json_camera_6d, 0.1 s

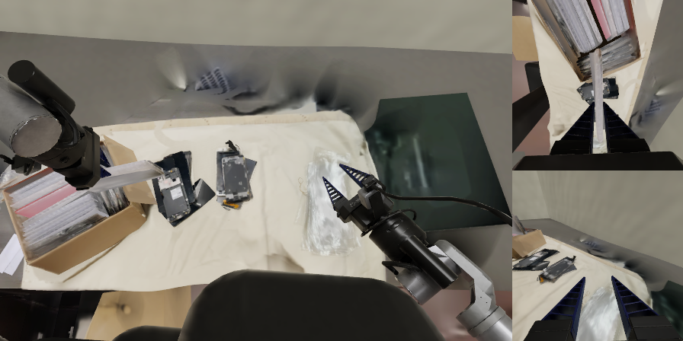R 187 7 746, -56 -68 47, 80 -60 9, 51. L -332 -2 688, -4 28 96, -16 -95 27, 18. Camera 871, 0 -33 -94
{"right": {"position": [0.187, 0.007, 0.746], "rotation": [-0.217, -0.427, -0.878, 0.797, -0.597, 0.093], "gripper": 0.051}, "left": {"position": [-0.332, -0.002, 0.688], "rotation": [-0.987, 0.142, -0.078, -0.158, -0.949, 0.273], "gripper": 0.018}}

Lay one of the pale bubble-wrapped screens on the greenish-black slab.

{"right": {"position": [0.175, 0.010, 0.735], "rotation": [-0.242, -0.398, -0.885, 0.735, -0.671, 0.100], "gripper": 0.051}, "left": {"position": [-0.297, -0.007, 0.689], "rotation": [-0.996, 0.083, -0.037, -0.090, -0.961, 0.262], "gripper": 0.000}}
